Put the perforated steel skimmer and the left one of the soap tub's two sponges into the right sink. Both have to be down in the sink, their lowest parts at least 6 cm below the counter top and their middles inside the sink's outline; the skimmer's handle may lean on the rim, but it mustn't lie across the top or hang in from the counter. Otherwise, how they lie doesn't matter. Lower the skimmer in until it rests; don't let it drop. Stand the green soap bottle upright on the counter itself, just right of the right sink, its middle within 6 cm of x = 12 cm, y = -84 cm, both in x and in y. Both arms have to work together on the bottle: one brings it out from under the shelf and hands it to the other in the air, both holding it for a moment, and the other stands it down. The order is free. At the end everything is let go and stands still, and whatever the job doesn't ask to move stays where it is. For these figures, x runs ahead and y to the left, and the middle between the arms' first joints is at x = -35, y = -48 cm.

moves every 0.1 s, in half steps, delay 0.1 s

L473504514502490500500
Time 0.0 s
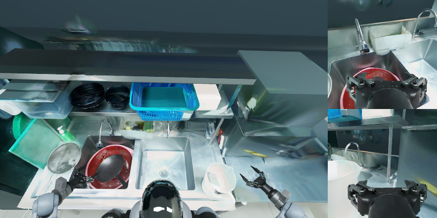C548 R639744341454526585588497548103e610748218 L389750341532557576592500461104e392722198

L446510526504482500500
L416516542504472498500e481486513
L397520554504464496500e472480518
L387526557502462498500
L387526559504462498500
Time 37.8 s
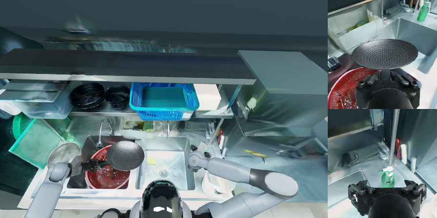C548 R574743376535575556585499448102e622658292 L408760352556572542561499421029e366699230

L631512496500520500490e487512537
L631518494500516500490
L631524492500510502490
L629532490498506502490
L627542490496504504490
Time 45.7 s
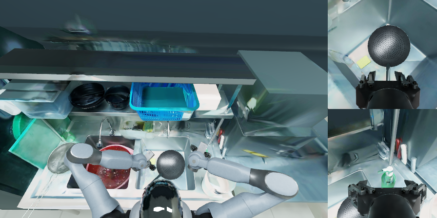C548 R574743376535575556585499448102e622658292 L487798361525594525571499429054e394673327

L504496502
L504496502
L504496502
L504496502
L502496502
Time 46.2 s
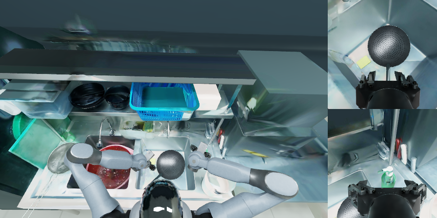C548 R574743376535575556585499448102e622658292 L487798362525594525571499429054e394673327

hold
hold
hold
hold
hold
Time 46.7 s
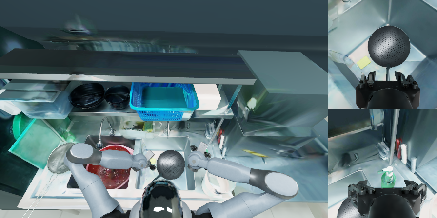C548 R574743376535575556585499448102e622658292 L487798362525593525571500429054e394673327

done
